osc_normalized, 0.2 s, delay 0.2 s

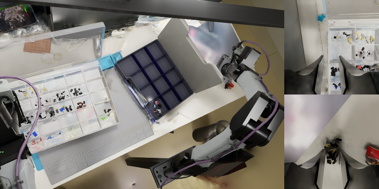R 275 -564 18, 33 -36 -88, -74 -67 0, 29. L 411 238 109, 74 -5 -67, -8 -100 -1, 28. Camera 209 135 936, 10 -35 -93, -39 -88 28

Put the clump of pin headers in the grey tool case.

[0.000, 0.005, 0.029, 0.000, 0.000, 0.000, 1.00, 0.000, 0.000, 0.000, 0.000, 0.000, 0.000, 0.35]
